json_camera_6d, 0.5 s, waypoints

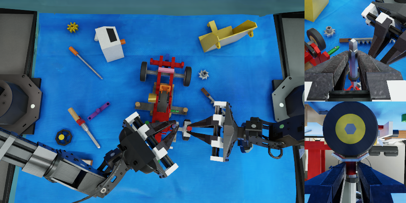R 111 77 577, -87 -1 49, -13 97 -20, 12. L 52 58 495, 77 -51 38, 61 77 -20, 10. Camera 657, 1 -23 -97
{"right": {"position": [0.111, 0.077, 0.577], "rotation": [0.476, 0.241, 0.846, -0.130, 0.970, -0.204], "gripper": 0.012}, "left": {"position": [0.052, 0.058, 0.495], "rotation": [0.192, -0.385, -0.903, 0.611, 0.767, -0.197], "gripper": 0.010}}

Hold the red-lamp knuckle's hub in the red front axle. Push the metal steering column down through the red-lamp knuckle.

{"right": {"position": [0.098, 0.074, 0.577], "rotation": [0.469, 0.254, 0.846, -0.137, 0.967, -0.215], "gripper": 0.000}, "left": {"position": [0.052, 0.057, 0.495], "rotation": [0.191, -0.387, -0.902, 0.612, 0.765, -0.198], "gripper": 0.000}}
